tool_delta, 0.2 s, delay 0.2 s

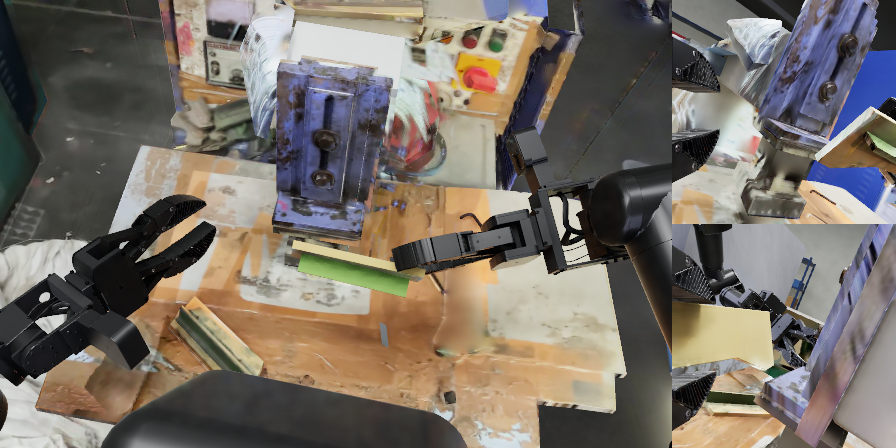R 120 640 433, -97 18 -17, 10 90 43, 61. L -125 674 511, 68 2 73, 27 92 -28, 33. Camera 841, 6 80 60, 100 -7 0

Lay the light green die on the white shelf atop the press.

R502497499501500499485 L574519499509528545499
